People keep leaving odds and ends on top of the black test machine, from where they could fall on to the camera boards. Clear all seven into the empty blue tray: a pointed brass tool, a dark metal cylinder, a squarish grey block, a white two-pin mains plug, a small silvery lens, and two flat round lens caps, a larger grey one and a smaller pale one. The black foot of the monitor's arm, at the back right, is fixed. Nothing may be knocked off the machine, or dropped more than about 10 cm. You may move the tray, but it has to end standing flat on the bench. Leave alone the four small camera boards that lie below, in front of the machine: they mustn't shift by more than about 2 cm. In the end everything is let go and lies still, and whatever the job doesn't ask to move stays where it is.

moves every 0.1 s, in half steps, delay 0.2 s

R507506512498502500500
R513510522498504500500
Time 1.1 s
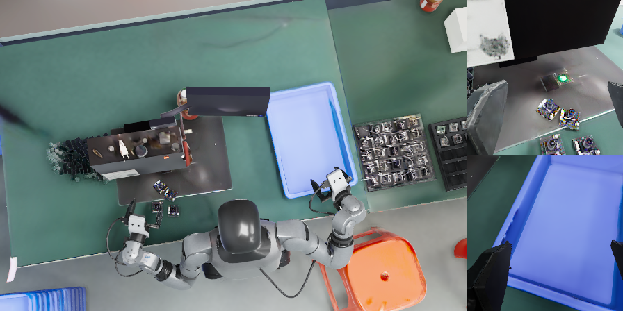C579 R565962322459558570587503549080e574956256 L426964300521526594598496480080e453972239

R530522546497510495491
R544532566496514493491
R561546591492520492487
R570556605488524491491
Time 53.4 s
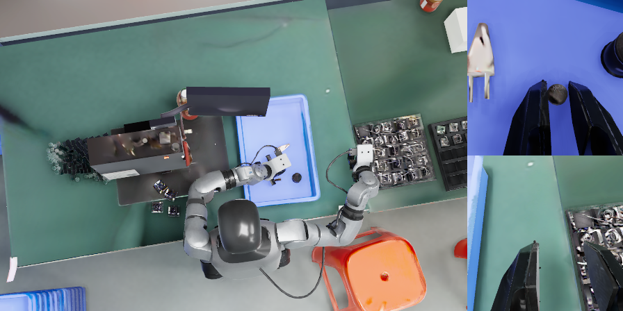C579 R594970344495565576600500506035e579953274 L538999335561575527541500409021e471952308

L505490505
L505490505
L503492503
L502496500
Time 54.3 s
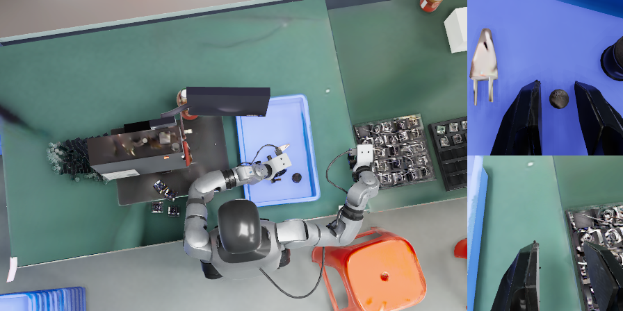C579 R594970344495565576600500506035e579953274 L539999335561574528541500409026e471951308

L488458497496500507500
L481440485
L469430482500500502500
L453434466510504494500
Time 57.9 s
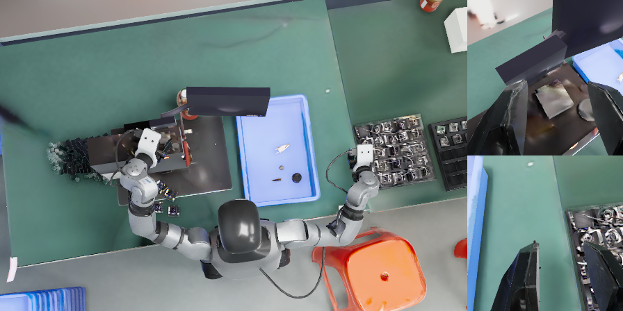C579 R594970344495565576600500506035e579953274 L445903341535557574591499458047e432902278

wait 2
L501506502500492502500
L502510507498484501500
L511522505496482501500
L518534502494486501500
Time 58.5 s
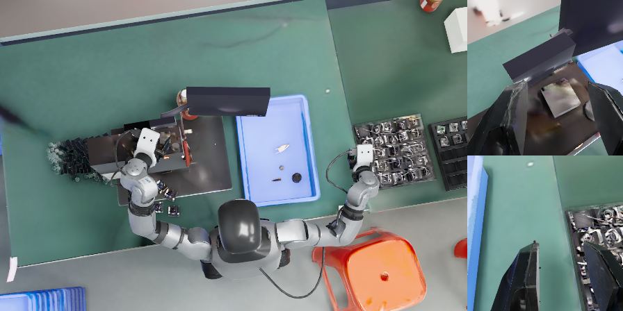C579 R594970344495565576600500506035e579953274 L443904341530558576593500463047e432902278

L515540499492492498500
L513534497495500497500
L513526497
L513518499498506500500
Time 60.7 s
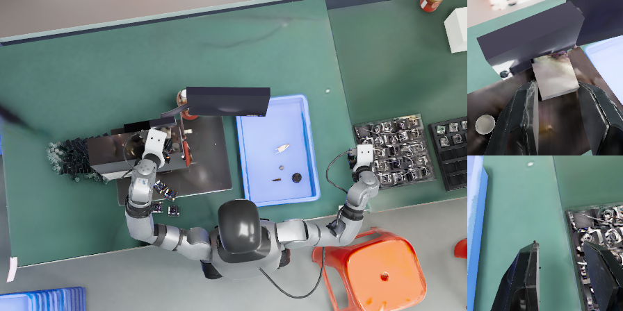C579 R594970344495565576600500506035e579953274 L445912342524562574595499470031e430903276

L495482503504504501490
L495480503504504501490
L493480504504504501490
L493478504504504499490e510484492
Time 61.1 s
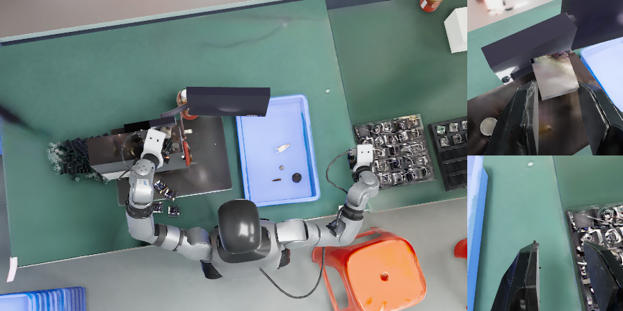C579 R594970344495565576600500506035e579953274 L446909341527561575594499467031e431902276

L491478504504504501490e510482492
L491480502502510500490
L491486504500514500490
L535494484499522506490
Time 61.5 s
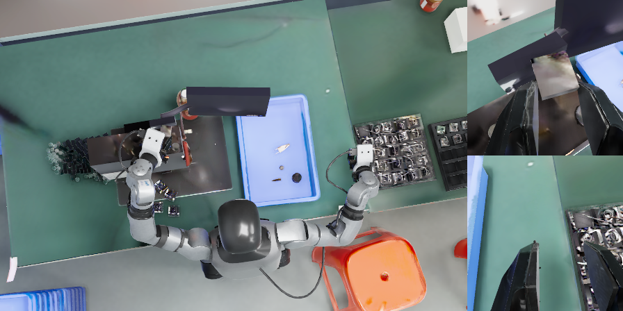C579 R594970344495565576600500506035e579953274 L446905341532558575592499462031e433899275

L583504462493532511490
L630526463488542518490
L650538476485548519490
L659552497483548519490
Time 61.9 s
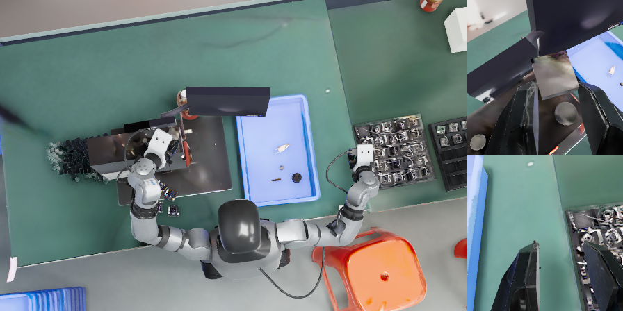C579 R594970344495565576600500506035e579953274 L455904338540561568586501448030e435897276

L650558509482542516490
L646564518485538513490
L640564523487534509490
L634568524490528508490
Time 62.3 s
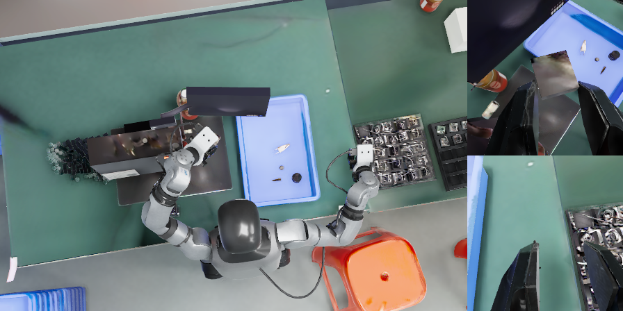C579 R594970344495565576600500506035e579953274 L482914338547575547567504426030e444894285

L632570523492524506490e585530574
L629576520495522503490e584544569
L622574523498518501490
L611578526502514500490
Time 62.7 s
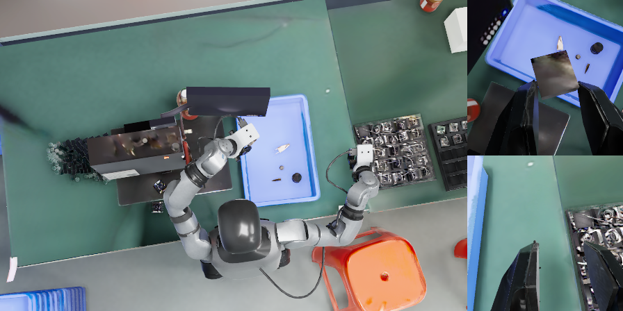C579 R594970344495565576600500506035e579953274 L508931340548583528550501413030e459897298

L604588529503512497490
L591604524504512493490e557582536
L580610525507512489490e544592531
L574616516510514482490
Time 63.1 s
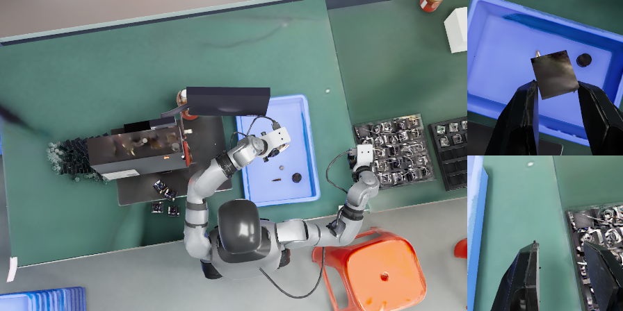C579 R594970344495565576600500506035e579953274 L530950341549585518537498407030e475908306

L568618510516514477490
L549620501517514473490
L544620490519518472490
L534598494518514477490
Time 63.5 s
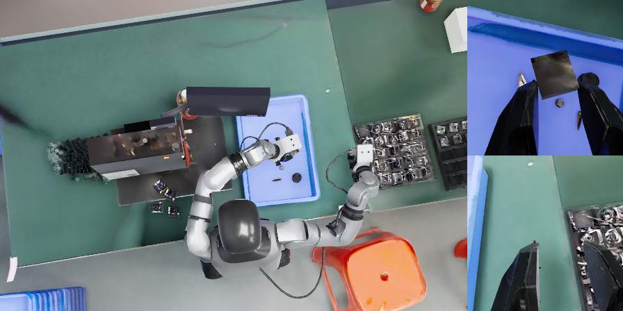C579 R594970344495565576600500506035e579953274 L542975341559580514529495405030e480927311

L529580501516508483490
L518552512513502491490
L506540518510500494490
L503524515507500496490
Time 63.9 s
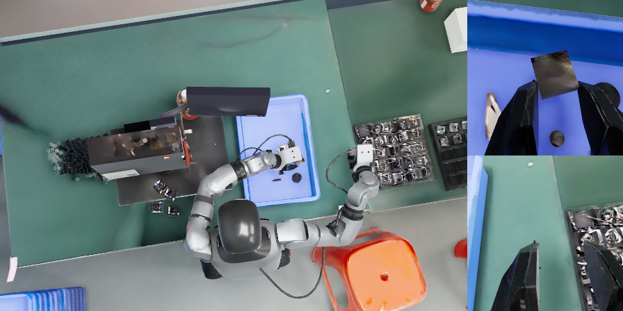C579 R594970344495565576600500506035e579953274 L549994338569571514523497403030e480943310

L504522511
L504516509
L502516511
L498512510
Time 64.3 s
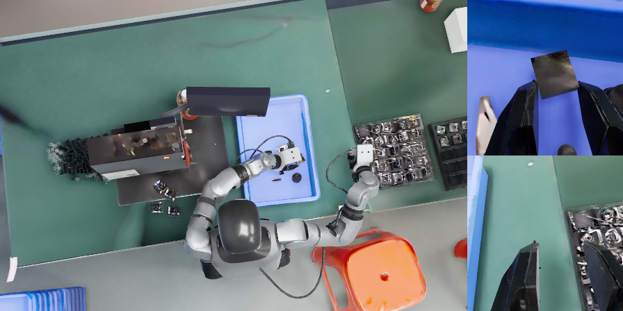C579 R594970344495565576600500506035e579953274 L550999339571569516523499403030e483947307

L496510509
L497506505
L497502503
L498500501502502500514
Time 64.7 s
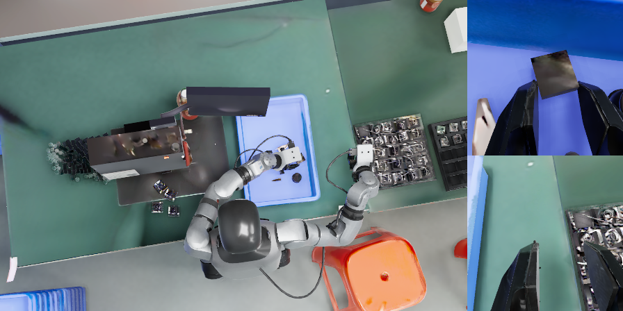C579 R594970344495565576600500506035e579953274 L550999340571569517524499403030e485949306

L500500502502502500513
L498500501502502500511
hold
hold
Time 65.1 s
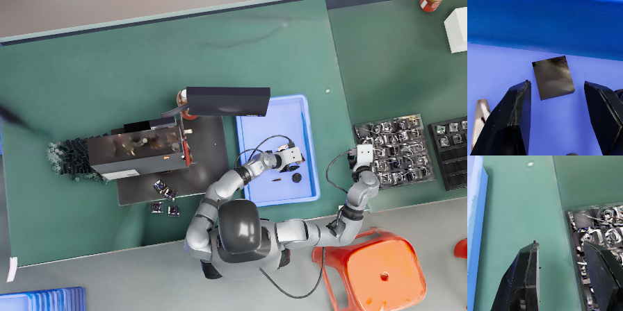C579 R594970344495565576600500506035e579953274 L550999340571569516523499403042e486949305

hold
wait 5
L498492500
L496484499
L493468496
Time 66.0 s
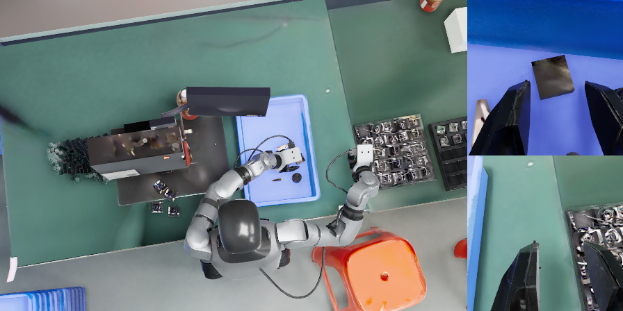C579 R594970344495565576600500506035e579953274 L550999340571569516522500402042e485949306

L494454492496500501500
L489416495494498507500
L485386501491498512500
L478360505486494515500
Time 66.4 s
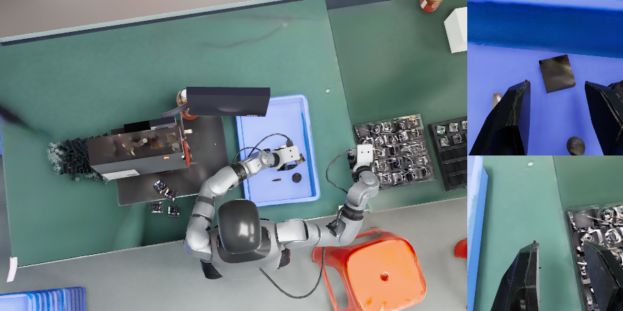C579 R594970344495565576600500506035e579953274 L548996341569570517522502402042e481944309

L471352511484492517500
L456348510484488515500
L442350511485484511500
L421356504488484505500e464420485
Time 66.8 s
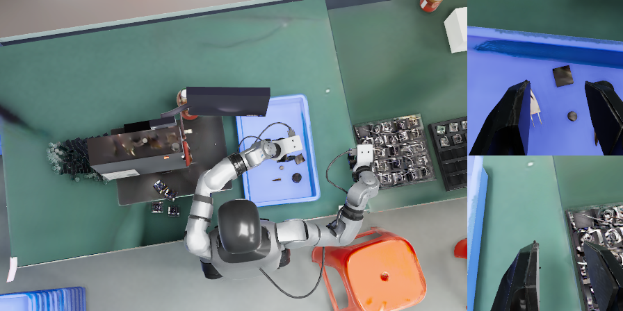C579 R594970344495565576600500506035e579953274 L543971344561577517524503403042e479926311

L415362494491486502500e451430482
L395370493499486496500
L390378486502488490500
L377390481506488485500
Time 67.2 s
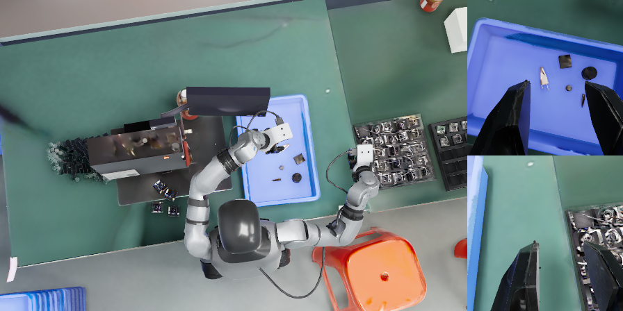C579 R594970344495565576600500506035e579953274 L530945345557580519533500405042e473911308

L384400468506492483500
L374406470509490480500
L378414469509490478500
L367420470512488476500
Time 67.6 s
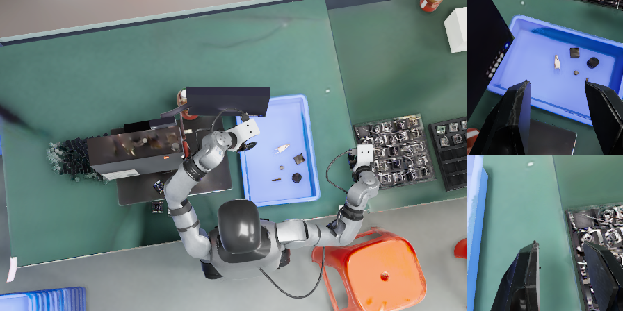C579 R594970344495565576600500506035e579953274 L506925344561574529542501409042e454903301

L365426472514488475500
L357438472517486473500
L355450471516486475500
L364464476514484477500
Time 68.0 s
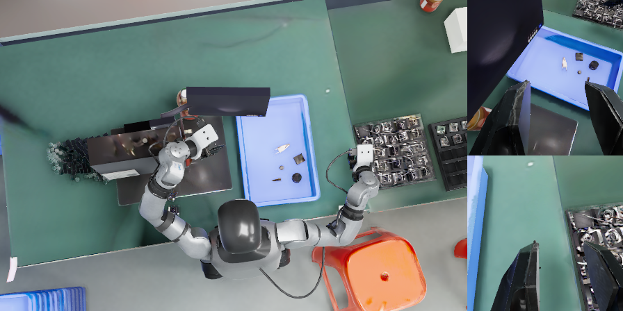C579 R594970344495565576600500506035e579953274 L481911339569560540550500414042e437903288

L376476479511486478500
L409488486508490483500
L434496492507492489500
L469500499503498495500
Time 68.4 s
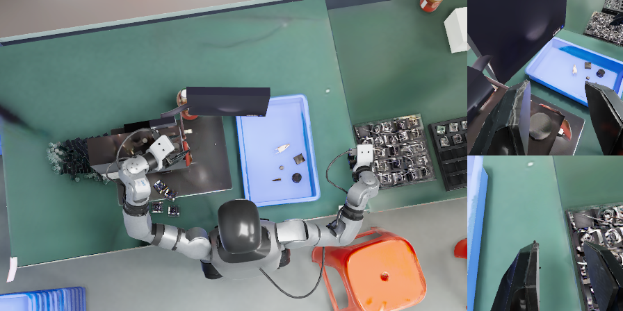C579 R594970344495565576600500506035e579953274 L457904334572546552559499419042e428908277

L485500501
hold
hold
hold
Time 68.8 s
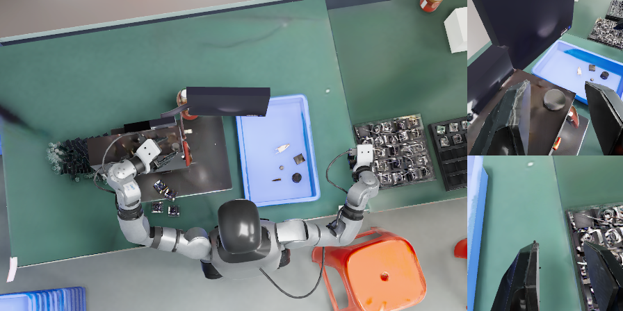C579 R594970344495565576600500506035e579953274 L451904333573542554560500420042e426910274

hold
hold
hold
hold
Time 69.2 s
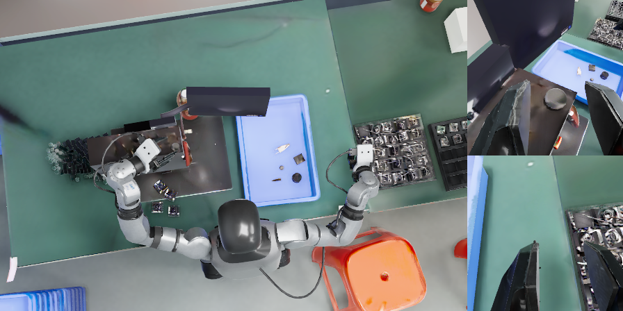C579 R594970344495565576600500506035e579953274 L451904333573542554560499420042e426910274

hold
hold
L507512504
L512524509498500501500
L517536508497500503500
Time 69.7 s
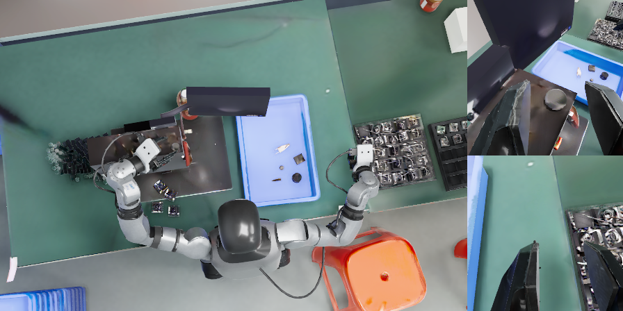C579 R594970344495565576600500506035e579953274 L451904334573542554560499420042e426910274

L516540504497502503500
L510536500497502503500
L509526498499502504500
L504512499
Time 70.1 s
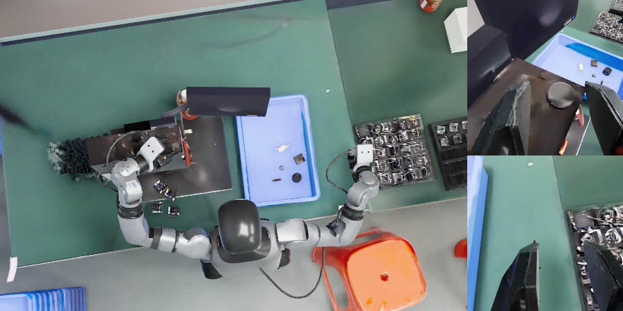C579 R594970344495565576600500506035e579953274 L452911335571545553561497421042e425912274

L500506498
L500504498498500500460
L500504498498500500460
L500504498498500500472
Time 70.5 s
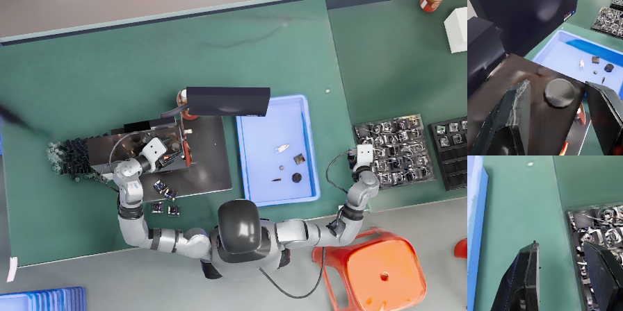C579 R594970344495565576600500506035e579953274 L453913335571546553560499420035e425913273

L500504498498500500478
L500504500498500500478
L500504500498500500478
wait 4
L500494500
L500484500500500498490
